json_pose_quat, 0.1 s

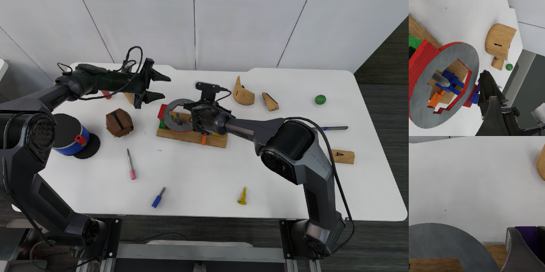R 436 -27 116, 69 -12 -72, -18 -98 -1, 19. L 435 129 221, 33 -76 -56, 46 -39 80, 56. Camera -12 3 765, 44 -2 -90, 0 -100 2
{"right": {"position": [0.436, -0.027, 0.116], "rotation": [0.030, 0.922, -0.088, 0.375], "gripper": 0.019}, "left": {"position": [0.435, 0.129, 0.221], "rotation": [0.470, 0.832, 0.294, 0.033], "gripper": 0.056}}

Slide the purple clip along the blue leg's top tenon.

{"right": {"position": [0.432, -0.027, 0.116], "rotation": [0.031, 0.922, -0.085, 0.377], "gripper": 0.000}, "left": {"rotation": [0.469, 0.832, 0.293, 0.033]}}
